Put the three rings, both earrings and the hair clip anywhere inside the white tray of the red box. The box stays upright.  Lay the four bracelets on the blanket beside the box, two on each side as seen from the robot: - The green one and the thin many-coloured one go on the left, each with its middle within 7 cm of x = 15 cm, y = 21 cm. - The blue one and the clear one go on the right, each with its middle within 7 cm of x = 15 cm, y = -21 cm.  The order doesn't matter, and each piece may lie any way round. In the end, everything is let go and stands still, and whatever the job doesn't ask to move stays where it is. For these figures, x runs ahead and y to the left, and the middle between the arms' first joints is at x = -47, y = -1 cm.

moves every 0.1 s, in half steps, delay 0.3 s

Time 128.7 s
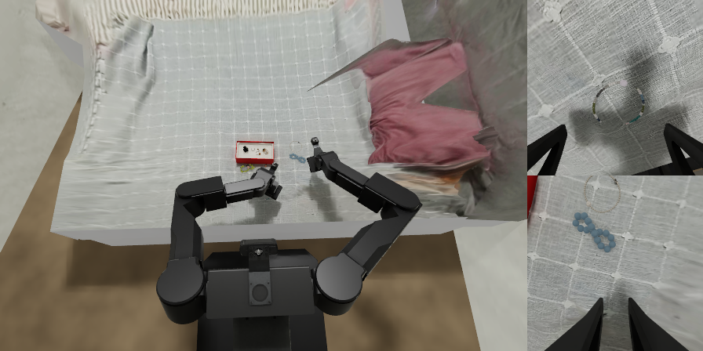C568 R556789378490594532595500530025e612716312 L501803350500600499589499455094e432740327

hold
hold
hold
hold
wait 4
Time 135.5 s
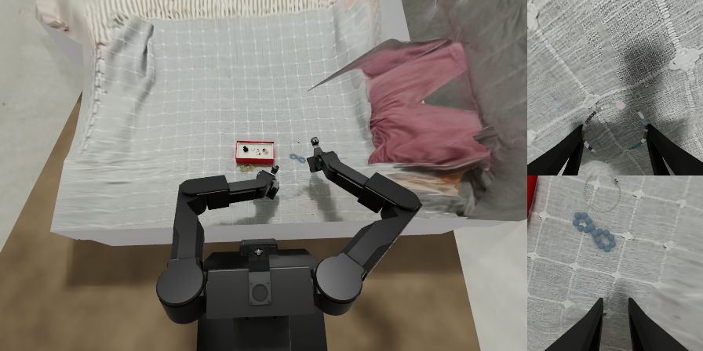C568 R556789378490594532595500530025e612716312 L502811351500600500589500454058e435737329

L454454542e462446510
L452468542e464450506
L450472548506504500500
L438482547
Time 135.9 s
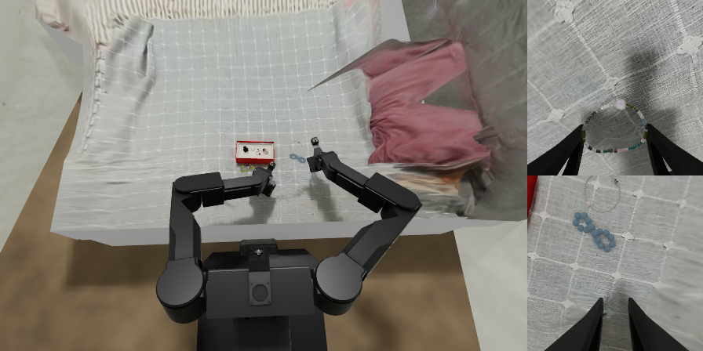C568 R556789378490594532595500530025e612716312 L497805352500600499589500454058e430733330

L454488536
L454488542502494502500
L452488546
L433486559
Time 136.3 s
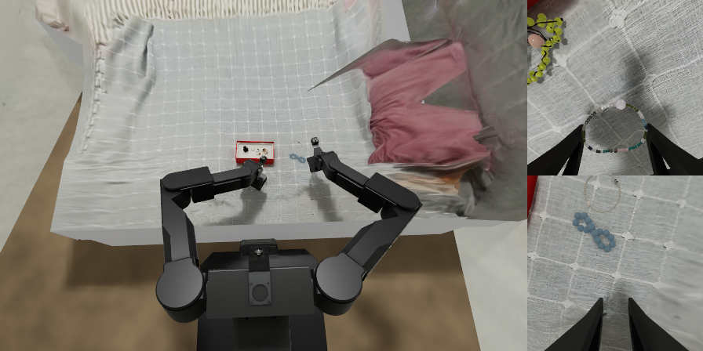C568 R556789378490594532595500530025e612716312 L487802359500600499588499452058e422727330

L444486550504492500500e478468499
L452488546504494500500e484470501
L450488548
L434494555
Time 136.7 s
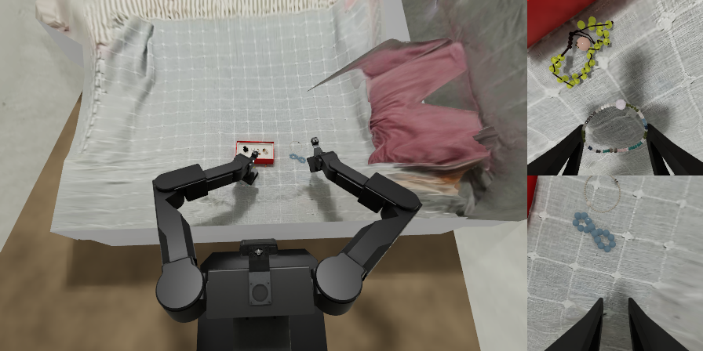C568 R556789378490594532595500530025e612716312 L478802365500600498588499453058e417724329

L442494546502492502500
L446492546504494502500
L450492548
L431494557
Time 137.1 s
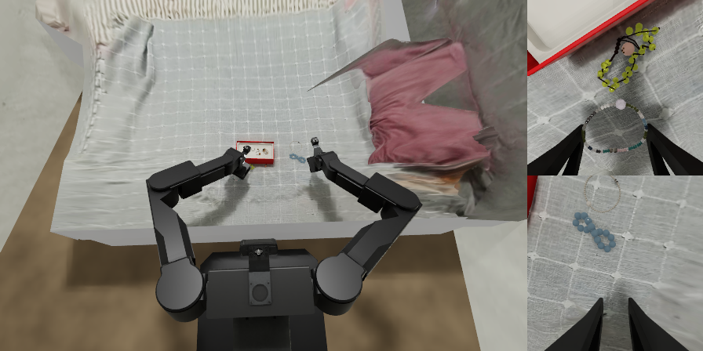C568 R556789378490594532595500530025e612716312 L469802371500600499588499452058e414721328

L442492547504492502500
L444494546504492502500
L448498548
L434500555502494500500
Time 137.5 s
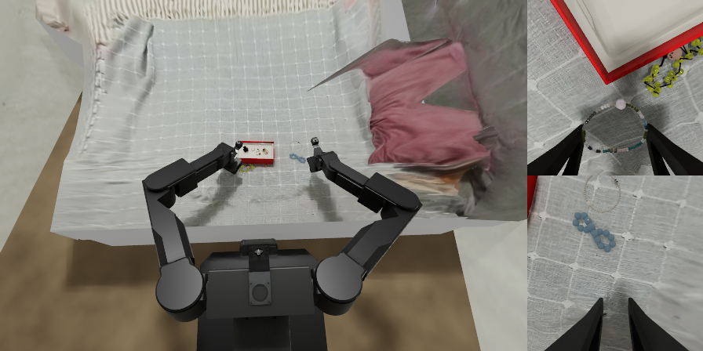C568 R556789378490594532595500530025e612716312 L459803378500600499588499452058e412720327

L448496544502492502500
L460502536504494502500
L473506531
L469510529
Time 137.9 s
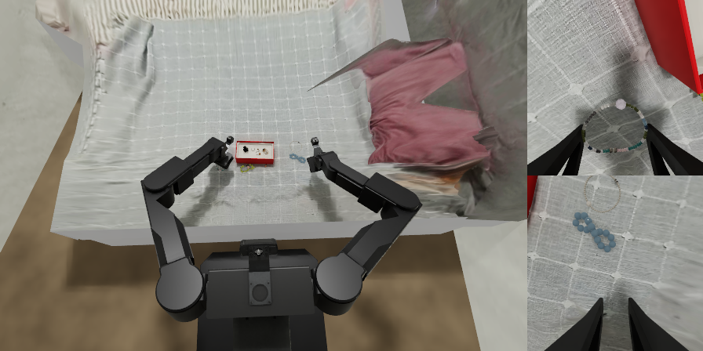C568 R556789378490594532595500530025e612716312 L449804384500600499588499452058e411720327

L479508527
L491508522
L497508514
L502512508
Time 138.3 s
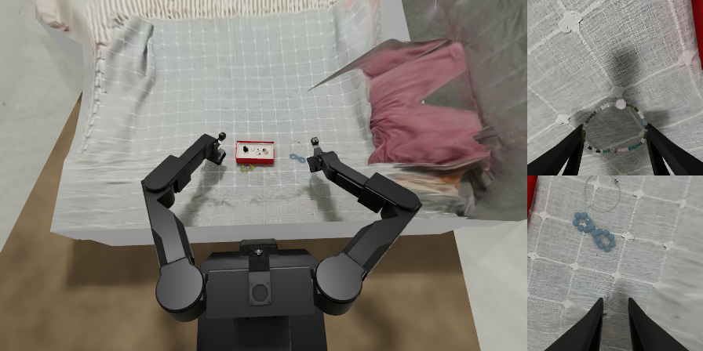C568 R556789378490594532595500530025e612716312 L442805389500600500589500454058e411720327

L506516504
L512518503
L514514503
L512510505
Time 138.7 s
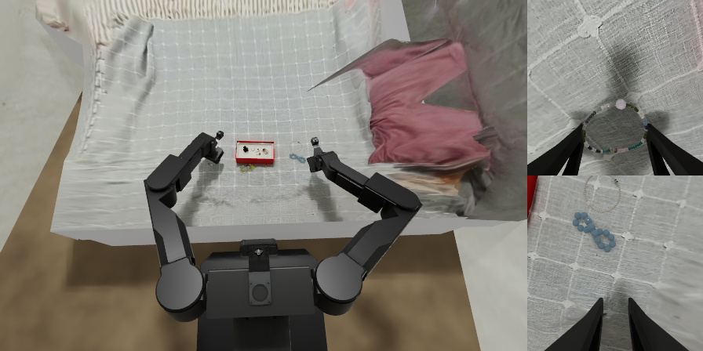C568 R556789378490594532595500530025e612716312 L439807391500600501589500454058e413721328

L510508504
L510506504500500500523
L510504502500502500523
L512500505500502500516
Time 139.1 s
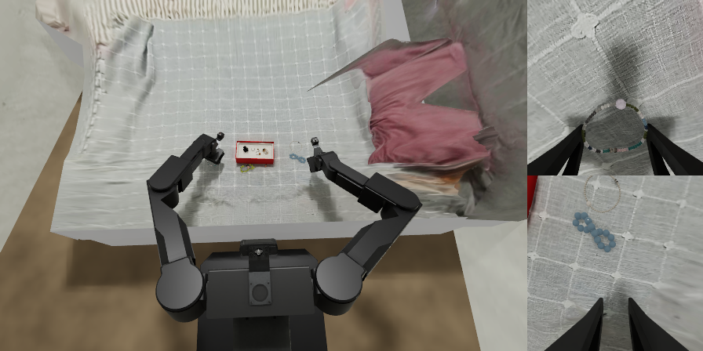C568 R556789378490594532595500530025e612716312 L439809391500600501589500454058e414722328

L512500503
L512500505
L512500503
L512500505
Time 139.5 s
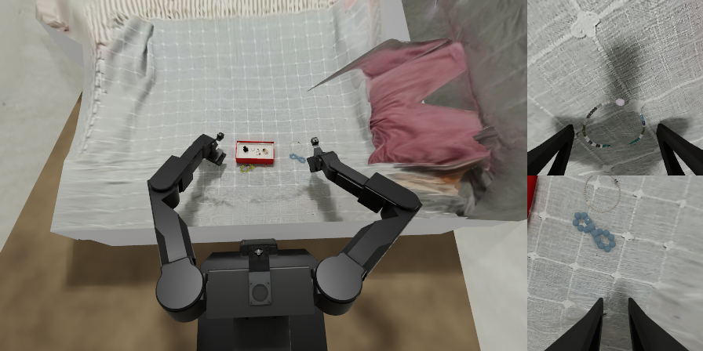C568 R556789378490594532595500530025e612716312 L439810391500600500589500454080e415723328

L512500503
L512500503
L512500503
L512500503
L514500503
L512500503
L512500503
L512500503
L512500503
L512500503
L512500503
L506500502
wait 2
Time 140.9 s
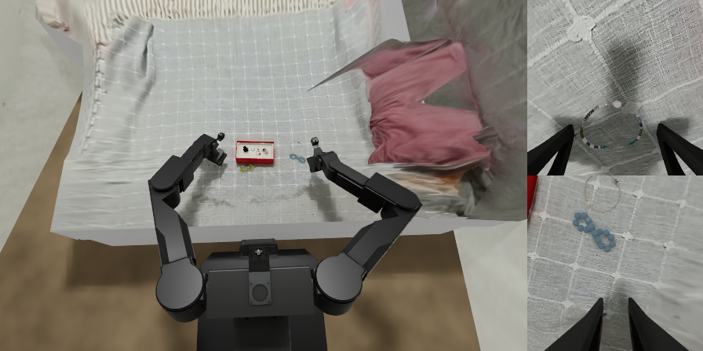C568 R556789378490594532595500530025e612716312 L440810392500600500589500454080e415723328

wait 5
L502476500
L500452500
L528432495514500493500
L544414498529496487500
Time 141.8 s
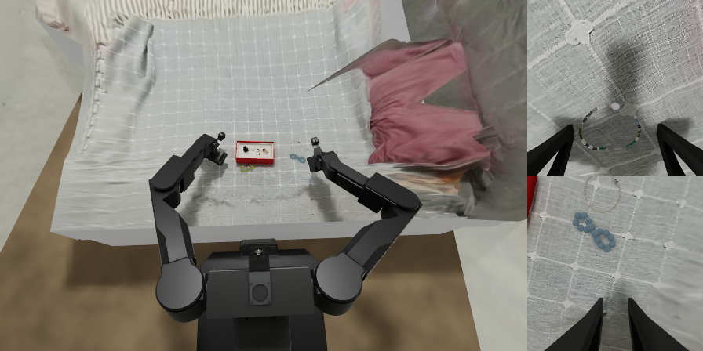C568 R556789378490594532595500530025e612716312 L440810392499600500589501454080e415722328

L567428481529502483495
L585452474527504485495
L581468472521504487494
L577474471521504487492e485522487
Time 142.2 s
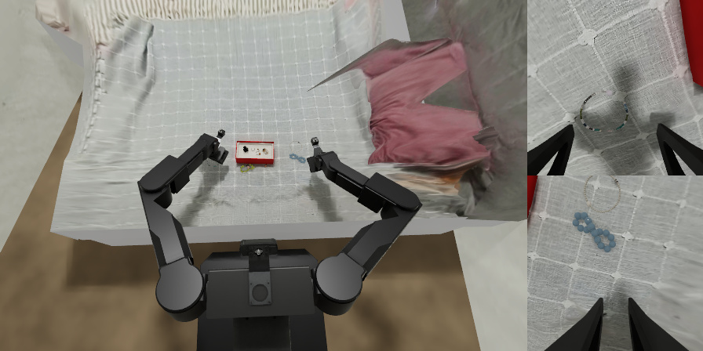C568 R556789378490594532595500530025e612716312 L444801391502599511591503460080e408719326

L569484473523500489492e487534485
L568494465517500487492
L573492469519502487492
L579486477525500487492
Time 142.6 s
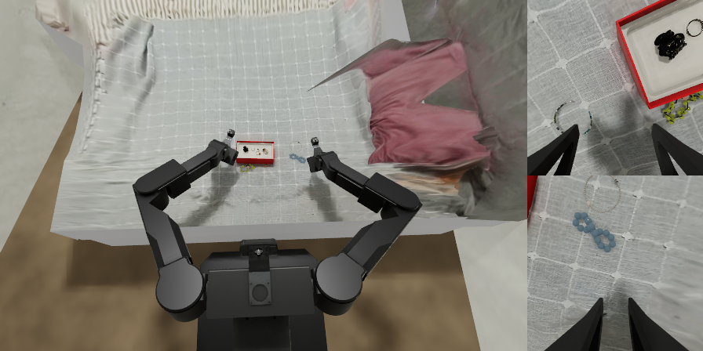C568 R556789378490594532595500530025e612716312 L459794389508595529592504461068e405720324

L583490472521502487492
L594498466519504487492
L587498474521502487492
L581500474519502489492
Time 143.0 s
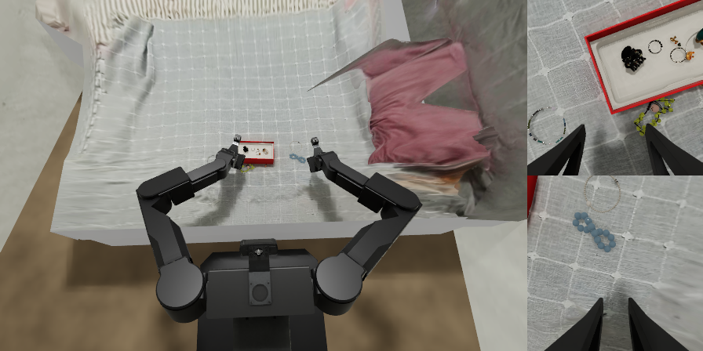C568 R556789378490594532595500530025e612716312 L470794386512589544594504466056e406727323

L579506475519502489492
L575510481519500489492e540560492
L567512481515500489492e538558490
L549512484508500490492
